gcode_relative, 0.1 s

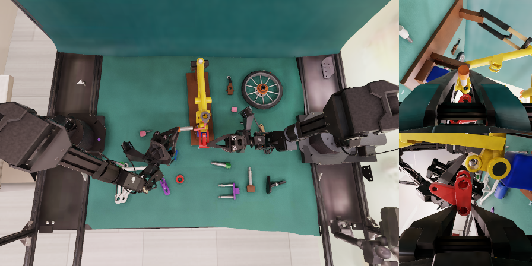R -37 -22 118, -7 100 0, 15 1 -99, 19. L 10 94 114, 86 -43 -28, 33 4 94, 15. Camera -150 25 793, 22 -2 -97, 0 -100 2

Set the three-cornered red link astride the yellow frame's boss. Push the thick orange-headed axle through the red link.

T1 G91 G1 X0.0 Y0.0 Z0.0 A0.0 B0.0 C0.0 S0.0
T2 G91 G1 X0.5 Y-2.4 Z-0.1 A-0.1 B-0.2 C-0.2 S0.0
